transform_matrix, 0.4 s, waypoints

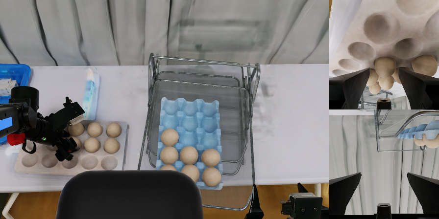R 250 -247 243, 99 2 -12, -2 100 1, 86. L 480 214 48, 28 -41 -87, 80 60 -2, 54. Camera -7 -5 856, 59 -4 -80, -3 -100 3
right matrix: -0.119 -0.022 0.993 0.250 0.009 1.000 0.023 -0.247 -0.993 0.012 -0.118 0.243; gripper: 0.086
left matrix: -0.529 0.801 0.282 0.480 0.690 0.599 -0.406 0.214 -0.494 -0.021 -0.869 0.048; gripper: 0.054

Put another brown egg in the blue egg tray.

right matrix: -0.118 -0.022 0.993 0.250 0.010 1.000 0.023 -0.247 -0.993 0.013 -0.118 0.243
left matrix: -0.529 0.799 0.286 0.480 0.692 0.601 -0.399 0.213 -0.491 -0.013 -0.871 0.046
